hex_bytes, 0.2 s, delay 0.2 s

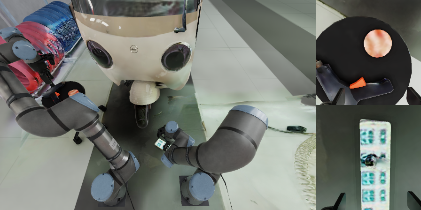R 81 1007 381, 1 100 0, 55 -1 84, 88. L -693 568 638, 1 100 -1, 52 -1 -85, 88. Camera 1124, -1 79 62, 100 1 0

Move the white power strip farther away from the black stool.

8117F8978800800800000800800800800800800000
